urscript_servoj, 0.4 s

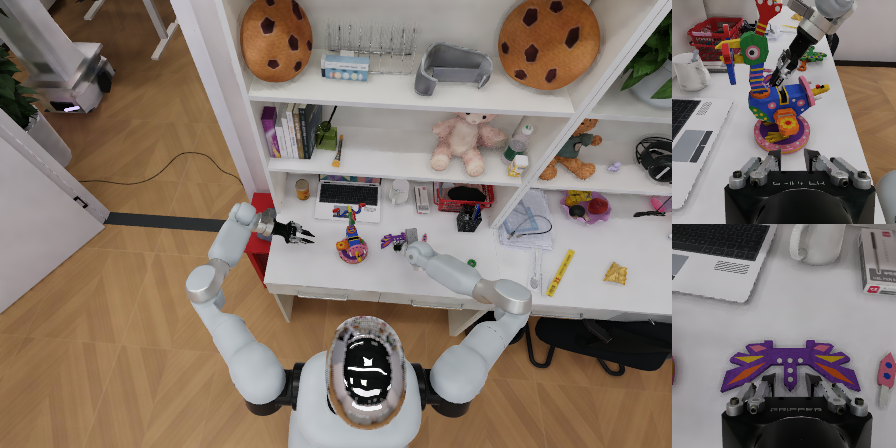R joints -3 47 -65 81 101 -22 32, 633 -222 11, 57 8 -82, 13 -99 0, 35. L joints 0 -48 56 -45 -50 -12 75, 585 153 141, -1 -83 -55, -100 1 1, 28. Camera -86 42 1442, 49 1 -87, 0 -100 -1
servoj([-0.0494, 0.8189, -1.1389, 1.4079, 1.7713, -0.3856, 0.5582]) # right
rq_move(166) # right
servoj([-0.0069, -0.8435, 0.9703, -0.7917, -0.8786, -0.2020, 1.3104]) # left
rq_move(186) # left

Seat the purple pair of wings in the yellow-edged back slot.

servoj([-0.0381, 0.8205, -1.1553, 1.4044, 1.7743, -0.3885, 0.5499]) # right
rq_move(255) # right
rq_move(185) # left
